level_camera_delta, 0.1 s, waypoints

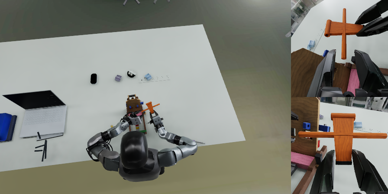R 48 987 281, -38 17 91, 92 -7 39, 25. L -31 957 267, 72 35 60, 36 54 -76, 28. Camera 1083, 0 93 38, 100 0 0

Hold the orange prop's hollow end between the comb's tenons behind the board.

R499498500501499500475 L511510508498500499501
